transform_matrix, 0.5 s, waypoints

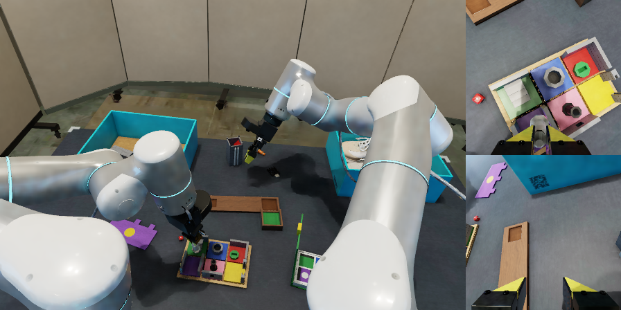R 894 -25 122, -34 45 -82, 92 0 -38, 36. L 529 120 115, 10 -17 -98, -54 -84 9, 12. Camera 15 -3 911, 75 3 -66, 7 -100 4
right matrix: 0.167 0.924 -0.343 0.894 0.893 0.005 0.449 -0.025 0.417 -0.382 -0.825 0.122; gripper: 0.036
left matrix: 0.837 -0.539 0.095 0.529 -0.519 -0.837 -0.172 0.120 0.173 0.095 -0.980 0.115; gripper: 0.012

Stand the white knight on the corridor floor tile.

right matrix: 0.397 0.918 0.002 1.019 0.867 -0.375 0.328 -0.063 0.302 -0.128 -0.945 0.091; gripper: 0.037
left matrix: 0.821 -0.572 0.007 0.511 -0.572 -0.821 -0.007 0.123 0.010 0.001 -1.000 0.078; gripper: 0.000
